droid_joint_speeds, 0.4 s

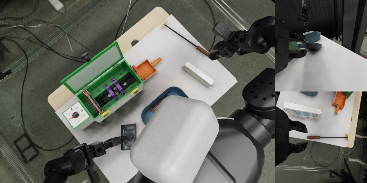R joints -54 -91 113 -98 -78 8 0, 228 -514 58, 30 7 -95, 22 -98 0, 40. L joints -41 49 -94 -78 -97 -28 41, 200 93 45, -26 -83 -49, 34 40 -85, 24. Camera 153 42 1222, 14 -12 -98, -66 -75 0

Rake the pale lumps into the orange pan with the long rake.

[0.00, 0.01, 0.00, 0.00, 0.00, 0.00, 0.00, 0.55, 0.00, 0.00, 0.00, 0.00, 0.00, 0.00, 0.00, 0.89]
